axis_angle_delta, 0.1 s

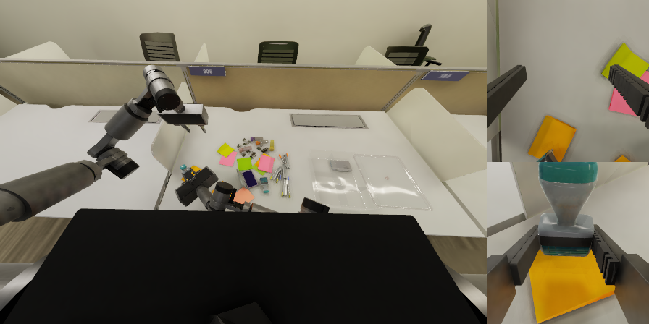R 450 274 62, 67 61 -43, 70 -71 7, 37. L 616 231 171, 33 0 -94, 0 -100 0, 68. Base. Head 0 58. Camera 145 0 637, 54 1 -84, 2 -100 0

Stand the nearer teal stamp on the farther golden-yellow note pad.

right position: -0.3 0.0 -2.5; rotation: -0.97 -0.25 -0.05 0.4; gripper: 2.6
left position: 0.0 0.0 0.0; gripper: 6.8
base: 0.0 0.0 0.0
head: 0.0 -0.2
